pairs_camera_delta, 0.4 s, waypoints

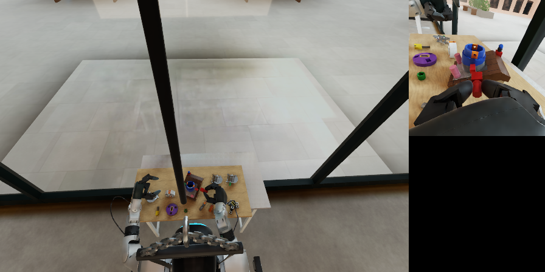R 7 289 963, -88 -16 45, 39 -80 47, 11, tips -25 70 123, -24 89 121, -58 39 54. L -232 242 913, 92 -14 37, -17 -98 4, 50, tips 16 49 128, 16 104 126, 46 35 50. Camera 1056, 1 -66 -75

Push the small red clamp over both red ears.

R: position x=-6 y=+6 z=+0 rotation rx=-1.1 ry=-1.1 rz=+0.1 grip=-11 index index_x=+0 index_y=+0 index_z=+0 | L: position x=+0 y=+0 z=+0 grip=+5 thumb thumb_x=+0 thumb_y=+0 thumb_z=+0 index index_x=+0 index_y=+0 index_z=+0
